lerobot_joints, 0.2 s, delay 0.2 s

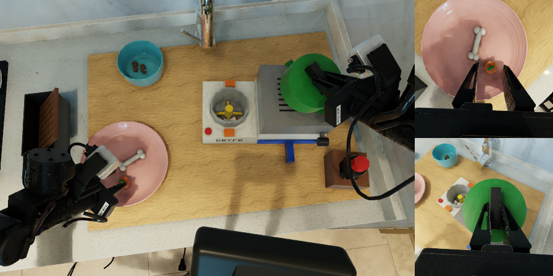R joints 23 94 -81 -2 12 -19, 481 -120 238, 64 57 -52, 67 -75 1, 14. L joints -12 75 -22 -20 -9 24, 282 248 82, 49 -33 -81, -57 -82 -1, 30. Camera 208 44 702, 30 4 -95, 13 -99 0
{"right_j1.pos": 23.5, "right_j2.pos": 94.3, "right_j3.pos": -81.2, "right_j4.pos": -2.5, "right_j5.pos": 12.0, "right_j6.pos": -19.0, "right_grip.pos": 15, "left_j1.pos": -11.6, "left_j2.pos": 75.3, "left_j3.pos": -22.3, "left_j4.pos": -20.4, "left_j5.pos": -9.3, "left_j6.pos": 23.6, "left_grip.pos": 33}

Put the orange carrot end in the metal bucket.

{"right_j1.pos": 23.5, "right_j2.pos": 94.3, "right_j3.pos": -81.2, "right_j4.pos": -2.5, "right_j5.pos": 12.0, "right_j6.pos": -19.0, "right_grip.pos": 0, "left_j1.pos": -9.4, "left_j2.pos": 76.8, "left_j3.pos": -19.8, "left_j4.pos": -23.8, "left_j5.pos": -11.7, "left_j6.pos": 25.0, "left_grip.pos": 33}
